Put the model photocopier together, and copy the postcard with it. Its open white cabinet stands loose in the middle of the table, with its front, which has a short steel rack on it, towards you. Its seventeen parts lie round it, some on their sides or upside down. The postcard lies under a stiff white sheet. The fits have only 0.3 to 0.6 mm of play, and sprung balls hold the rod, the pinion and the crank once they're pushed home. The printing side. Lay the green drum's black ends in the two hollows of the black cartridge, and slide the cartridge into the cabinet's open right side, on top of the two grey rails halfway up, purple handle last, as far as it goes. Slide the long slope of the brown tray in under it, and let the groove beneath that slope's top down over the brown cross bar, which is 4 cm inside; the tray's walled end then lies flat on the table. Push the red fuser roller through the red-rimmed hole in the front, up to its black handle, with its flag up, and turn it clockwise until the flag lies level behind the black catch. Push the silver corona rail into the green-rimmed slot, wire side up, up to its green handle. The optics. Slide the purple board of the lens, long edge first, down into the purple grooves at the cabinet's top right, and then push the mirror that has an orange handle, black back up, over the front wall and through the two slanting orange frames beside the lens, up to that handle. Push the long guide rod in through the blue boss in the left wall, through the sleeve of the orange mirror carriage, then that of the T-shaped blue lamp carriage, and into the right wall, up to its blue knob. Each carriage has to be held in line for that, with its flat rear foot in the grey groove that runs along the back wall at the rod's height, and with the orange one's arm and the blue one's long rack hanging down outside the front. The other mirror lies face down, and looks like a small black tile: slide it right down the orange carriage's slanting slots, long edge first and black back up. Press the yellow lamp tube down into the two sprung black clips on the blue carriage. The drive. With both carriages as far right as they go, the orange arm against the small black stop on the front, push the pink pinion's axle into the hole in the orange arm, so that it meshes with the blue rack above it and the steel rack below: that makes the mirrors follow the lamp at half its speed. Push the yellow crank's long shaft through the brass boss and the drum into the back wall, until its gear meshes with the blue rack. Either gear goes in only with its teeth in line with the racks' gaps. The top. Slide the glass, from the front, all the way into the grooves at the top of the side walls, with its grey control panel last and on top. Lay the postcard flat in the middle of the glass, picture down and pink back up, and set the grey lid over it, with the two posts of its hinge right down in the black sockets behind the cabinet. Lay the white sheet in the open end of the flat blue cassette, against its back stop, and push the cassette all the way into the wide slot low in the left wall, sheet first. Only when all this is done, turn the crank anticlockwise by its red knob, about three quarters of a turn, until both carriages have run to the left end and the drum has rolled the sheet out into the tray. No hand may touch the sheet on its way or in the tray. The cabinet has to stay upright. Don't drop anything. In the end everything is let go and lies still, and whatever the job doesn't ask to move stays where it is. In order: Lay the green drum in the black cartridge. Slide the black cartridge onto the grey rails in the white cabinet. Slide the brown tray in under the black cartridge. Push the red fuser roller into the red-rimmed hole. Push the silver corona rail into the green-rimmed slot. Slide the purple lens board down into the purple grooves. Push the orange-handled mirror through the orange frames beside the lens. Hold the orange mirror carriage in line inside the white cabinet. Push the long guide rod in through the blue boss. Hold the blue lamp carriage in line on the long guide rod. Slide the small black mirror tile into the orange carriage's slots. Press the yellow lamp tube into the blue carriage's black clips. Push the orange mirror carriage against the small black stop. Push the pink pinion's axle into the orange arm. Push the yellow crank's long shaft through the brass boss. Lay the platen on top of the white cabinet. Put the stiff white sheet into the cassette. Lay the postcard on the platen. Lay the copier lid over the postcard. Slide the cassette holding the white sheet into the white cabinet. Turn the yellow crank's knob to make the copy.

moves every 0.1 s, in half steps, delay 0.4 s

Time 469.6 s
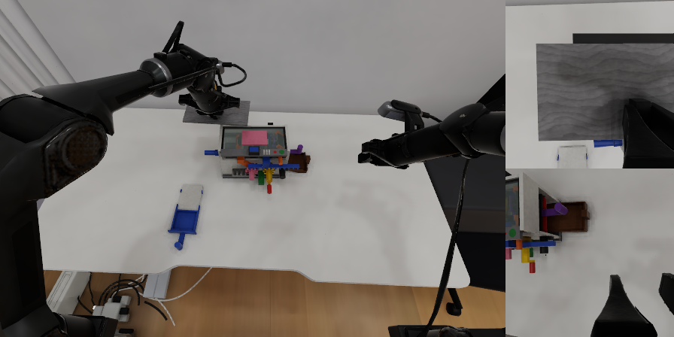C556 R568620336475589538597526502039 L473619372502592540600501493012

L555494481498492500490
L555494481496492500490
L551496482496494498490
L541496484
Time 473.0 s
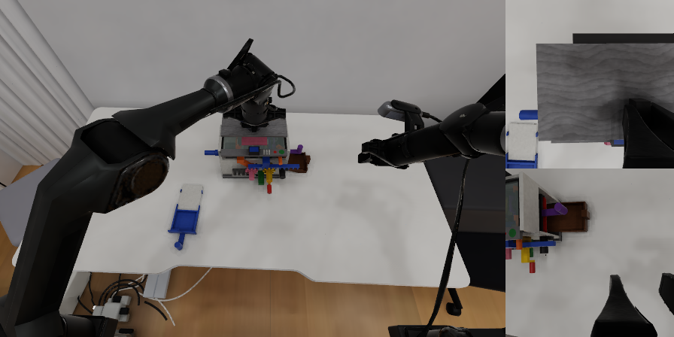C556 R568620336475589538597526502039 L498621363498594535600502501012

L496522496
L496518494
L494512494
L494510496
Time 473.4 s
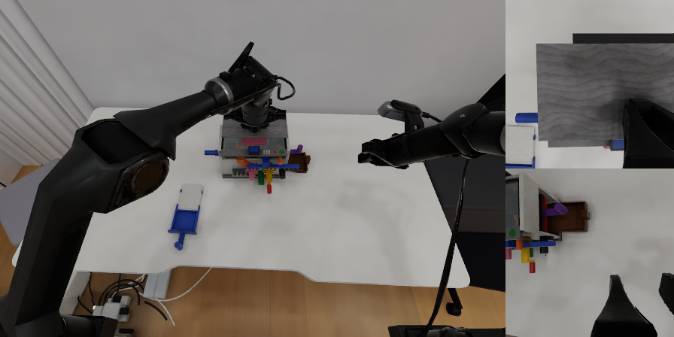C556 R568620336475589538597526502039 L498623363499594535600501501012

L496508496
L496506496
L496506496
L496506498
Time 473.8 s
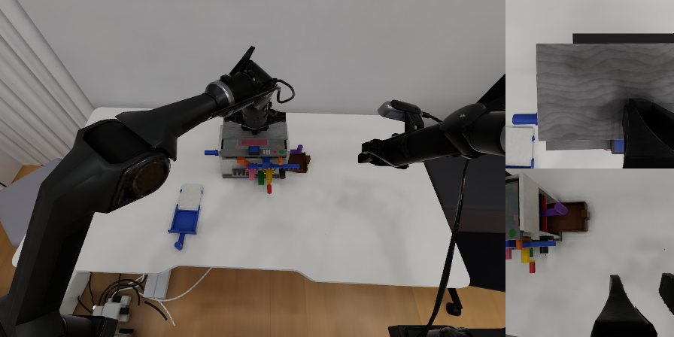C556 R568620336475589538597526502039 L498624363498594535600501501012

hold
hold
hold
L498506500
L500512500
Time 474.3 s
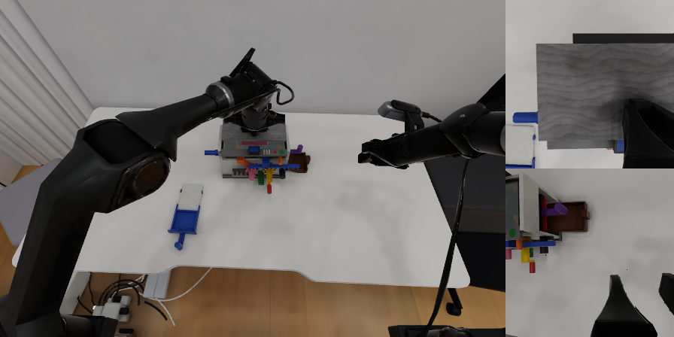C556 R568620336475589538597526502039 L498625363498594534600502501012

L500514500
L498514500
L498514500
L500514500
L500510500
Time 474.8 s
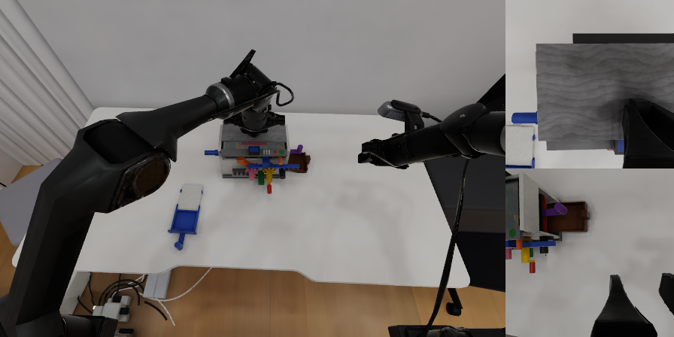C556 R568620336475589538597526502039 L498626363498594534600502501012

L498508500
L498506498
L498504498
L498504498
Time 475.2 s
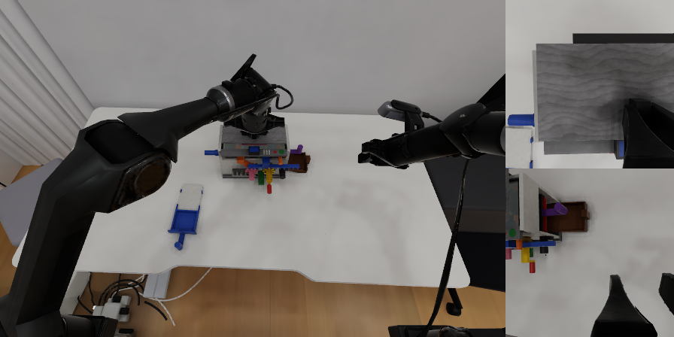C556 R568620336475589538597526502039 L498628363498594535600502501012

hold
hold
L498508498
L500514498
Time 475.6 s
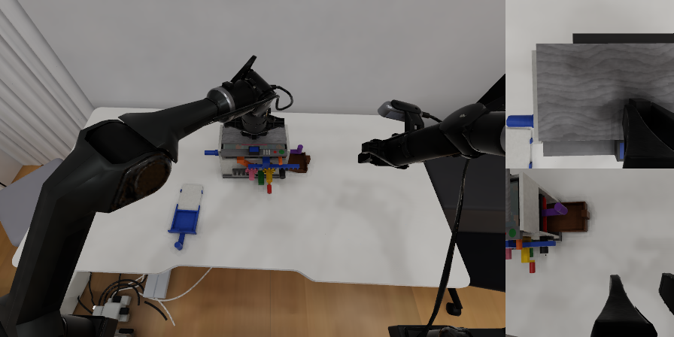C556 R568620336475589538597526502039 L498629363498594535600502501012

L500518500
L498520500
L498518500
L498516498
L498512498
L498510500
L498506500
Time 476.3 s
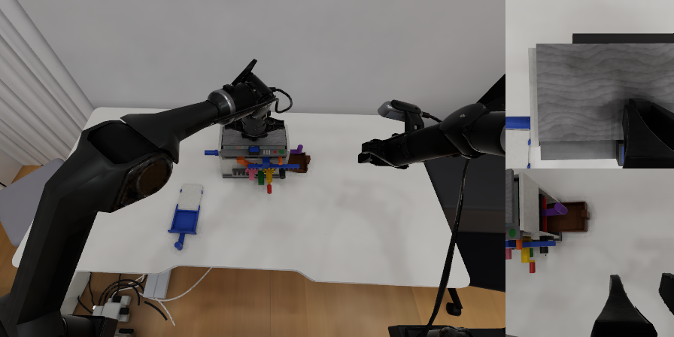C556 R568620336475589538597526502039 L498631363498594535600502501012

L498506498
L498504498
L498504498
L498504498
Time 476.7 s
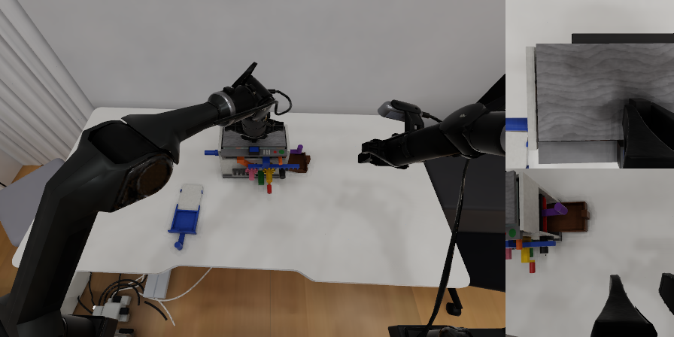C556 R568620336475589538597526502039 L498632363498594535600501501012

hold
hold
hold
hold
L500502500498500500514
L500502500498500500509
L500502500500498500506
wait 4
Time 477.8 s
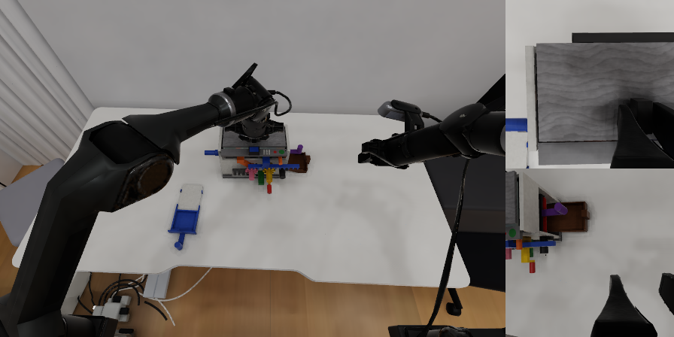C556 R568620336475589538597526502039 L498632363498594535600502501021

hold
L500470492
L499440484
L486438463494502492500
L475442443489504484500
L465474436487504477516
L461502436489500473516
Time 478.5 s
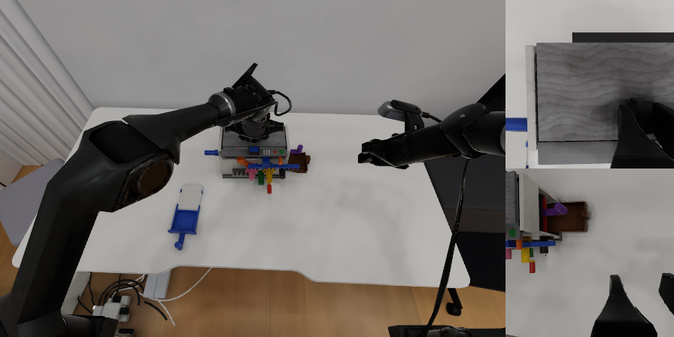C556 R568620336475589538597526502039 L498631362497594534600502502021

L459514444490498468508
L461516448496492468500
L462514450501490470500
L464512450503486472500
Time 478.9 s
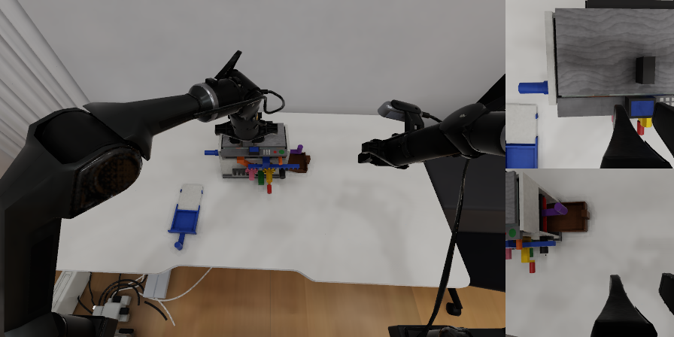C556 R568620336475589538597526502039 L492627350505597526600495501036

L464514450507484476500
L462514450509482478500
L460514452511482481500
L458514454513482487500
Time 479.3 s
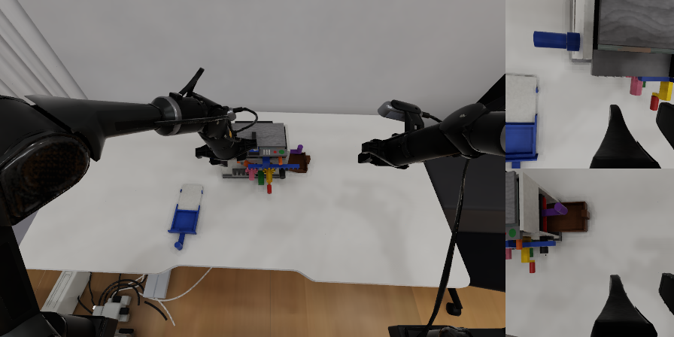C556 R568620336475589538597526502039 L484633341516597521598483507037

L456516454516482491500
L456516456518480493500
L456516454516482493500
L460516452516482495500
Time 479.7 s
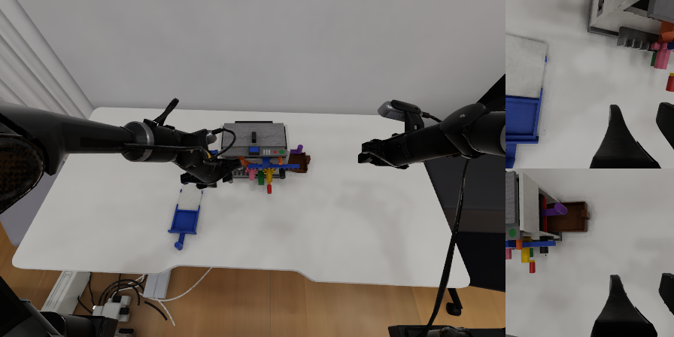C556 R568620336475589538597526502039 L477638329523595523595473516037

L460516452516484495500
L458518452516488501500
L458518452518494507500
L458520450519496511500
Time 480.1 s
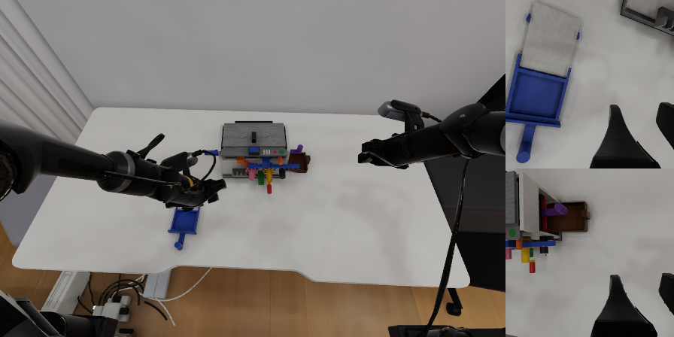C556 R568620336475589538597526502039 L469643319521593530593471523037

L451524448519502519500
L452526450517508523500
L456522460515510523500
L462516468513514523500
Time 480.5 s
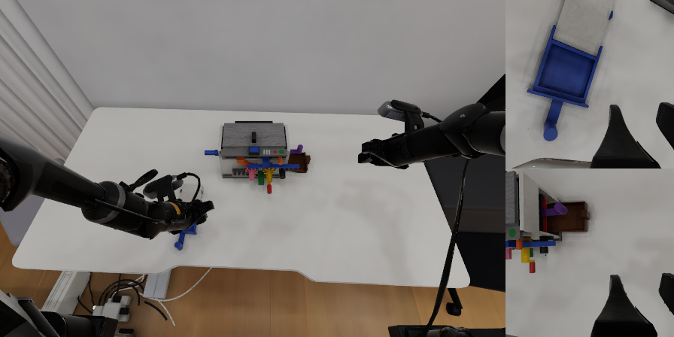C556 R568620336475589538597526502039 L461648308516591538592472527037

L469512473513514523500
L473510477511514521500
L477506485511512518500
L479504489509512516500
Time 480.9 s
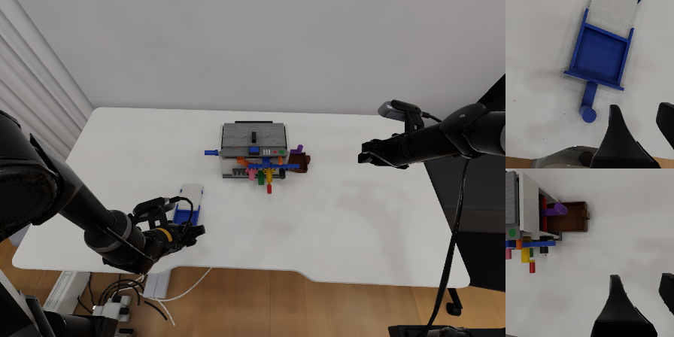C556 R568620336475589538597526502039 L455653300508590542596481522037

L482502491509512514500
L484502491507510514500
L484502491507510514500
L482502491507510514500
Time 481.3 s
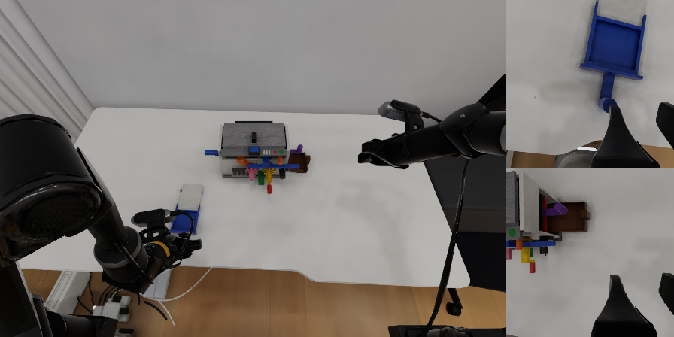C556 R568620336475589538597526502039 L452655296502589546599490514037

L482500491507510512500
L486498497506508508500
L490496500506504506500
L494494502504502504500
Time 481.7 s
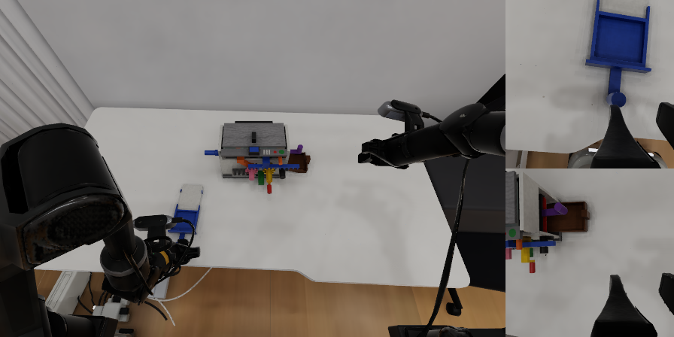C556 R568620336475589538597526502039 L450656294499588547600497508037

L494494502
L494494502
L494494502
L494494502
